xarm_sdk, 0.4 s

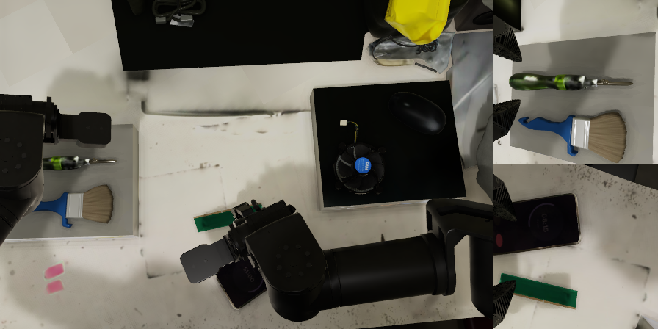R 266 19 68, -2 7 -100, 97 24 0, 74. L 489 371 152, 5 30 -95, -99 17 0, 50. Camera 214 40 1117, 19 -4 -98, -20 -98 0
right.set_servo_cartesian([265.7, 19.1, 68.4, -180.0, -4.1, 103.8])
right.set_gripper_position(660)
left.set_servo_cartesian([489.0, 370.5, 151.8, 180.0, 17.5, -99.6])
left.set_gripper_position(445)

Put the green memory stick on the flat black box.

right.set_servo_cartesian([300.6, 32.8, 79.2, -179.9, -8.0, 96.3])
right.set_gripper_position(587)
left.set_gripper_position(453)
